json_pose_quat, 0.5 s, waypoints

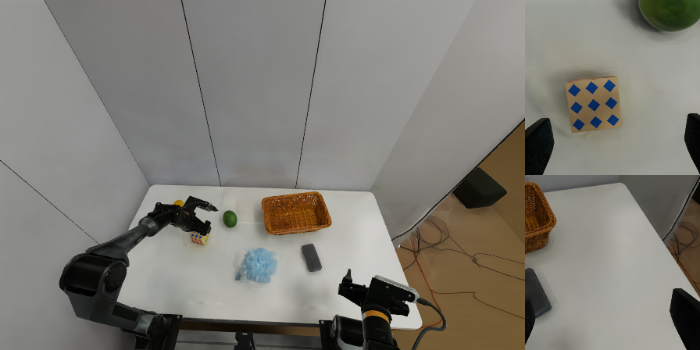R 110 -346 253, 83 -30 -48, -30 -95 7, 100. L 335 225 131, 34 -13 -93, -29 -96 3, 92. Camera -114 -50 915, 69 2 -73, 3 -100 0
{"right": {"position": [0.110, -0.346, 0.253], "rotation": [0.108, 0.852, -0.113, 0.500], "gripper": 0.100}, "left": {"position": [0.335, 0.225, 0.131], "rotation": [0.043, 0.972, -0.143, 0.179], "gripper": 0.092}}

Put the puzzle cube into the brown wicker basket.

{"left": {"position": [0.315, 0.253, 0.131], "rotation": [0.019, 0.980, -0.113, 0.163], "gripper": 0.100}}
